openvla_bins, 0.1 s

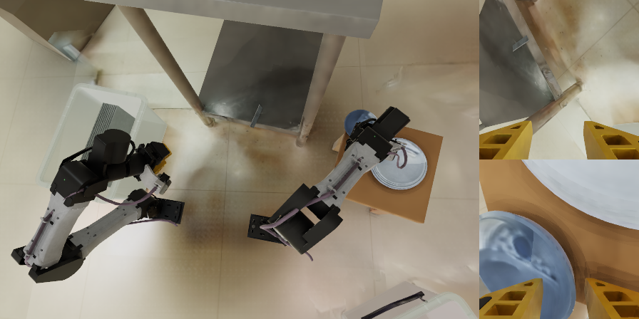R 369 -67 794, 29 -18 94, -29 92 26, 29. L -219 -5 749, 56 -17 81, -54 66 52, 36. Camera 1126, -14 -23 -96

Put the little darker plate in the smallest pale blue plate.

128 128 128 128 128 128 76 128 128 128 128 128 128 98
